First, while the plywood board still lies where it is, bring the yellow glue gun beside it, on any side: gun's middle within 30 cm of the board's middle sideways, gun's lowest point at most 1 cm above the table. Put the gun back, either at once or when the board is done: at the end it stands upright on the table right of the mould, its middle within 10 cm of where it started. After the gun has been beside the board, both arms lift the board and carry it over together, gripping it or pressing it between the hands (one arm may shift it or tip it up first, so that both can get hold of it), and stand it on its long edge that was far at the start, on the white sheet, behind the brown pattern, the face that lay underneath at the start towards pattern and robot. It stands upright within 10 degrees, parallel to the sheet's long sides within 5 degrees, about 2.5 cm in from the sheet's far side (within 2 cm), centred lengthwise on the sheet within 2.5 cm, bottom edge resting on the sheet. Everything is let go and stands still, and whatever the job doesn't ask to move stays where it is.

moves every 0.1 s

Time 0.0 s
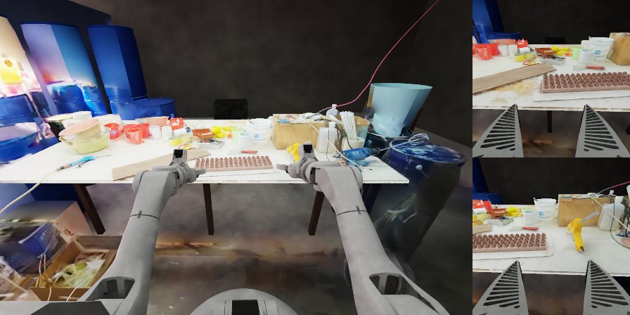C527 R561614443500542591600499500119e551596286 L446618443499545589600501500119e434595286 E500527

R509502489501500500500 L491500495500502505500 E500502
R519504477503501500500 L483500490500504509500
R516506480 L484502491500502508500
R514508479501500500500 L483503491500502508500
R518505475502500500500 L481502489500504510500
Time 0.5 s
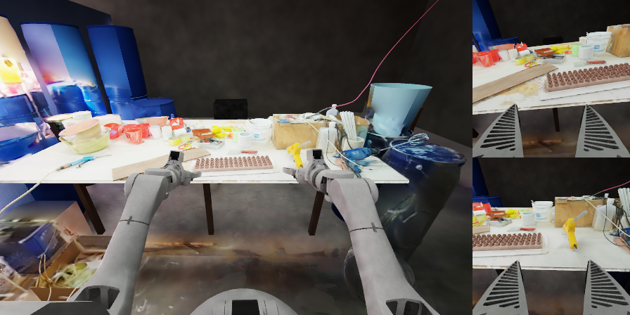C527 R567614436501539592600499499119e554600279 L441618440499544590599511496119e429596284 E500527

R524508469503501500500 L475501487500504513500
R515508478 L482501491500503509500
R515508478502500500500 L483501491500503508500
R519505474503500500500 L480500489501504510500
R523508469503501500500 L477500487501505513500
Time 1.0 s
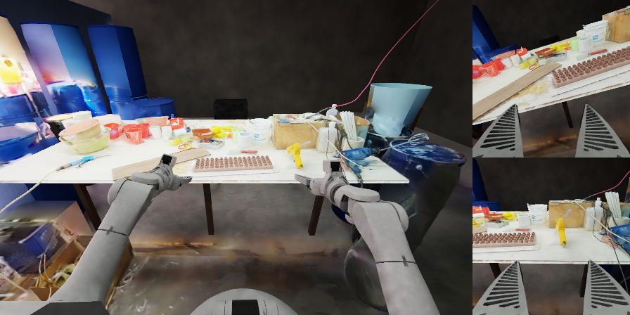C527 R578616422502533594600499498119e558605264 L430618434497543590595530489119e417594278 E500527

R514507478 L484501490500503509500
R514507478501500500500 L483501491500503509500
R519505474503500500500 L481501489500504511500
R523507469503501500500 L477501487500505512500
R514507477 L485501490500503508500
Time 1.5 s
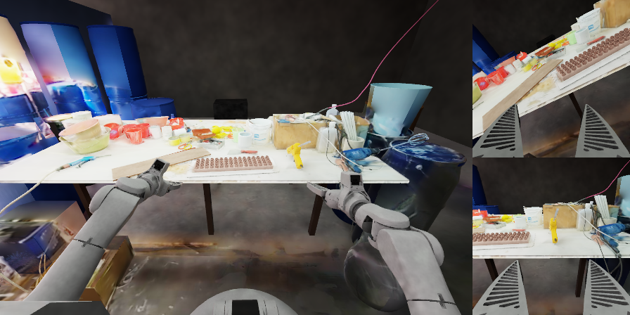C527 R587618412504530595600499496119e560606251 L423618429496543590588544483119e408591272 E500527

R514507478502500500500 L483501490500503509500
R519505474503500500500 L481500489500504511500
R522508469503501500500 L476500487500505512500
R513506478 L483500491501503509500
R514507478501500500491 L484501490500503509490
